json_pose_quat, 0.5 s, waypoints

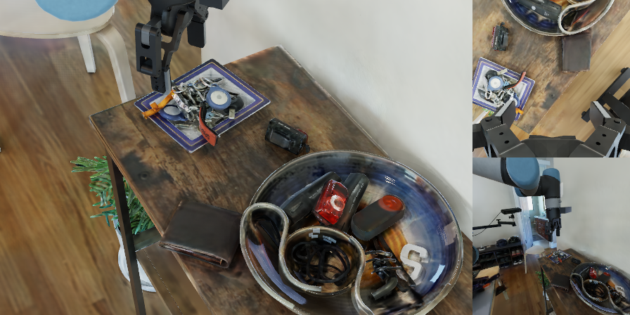R 500 10 239, 0 0 -100, -80 -60 0, 85. Camera 228 -611 809, 33 59 -74, 87 -49 0
{"arm": {"position": [0.500, 0.010, 0.239], "rotation": [0.003, -0.895, 0.447, 0.000], "gripper": 0.085}}

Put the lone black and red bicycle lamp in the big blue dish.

{"arm": {"position": [0.641, 0.020, 0.106], "rotation": [-0.001, -0.846, 0.534, 0.002]}}
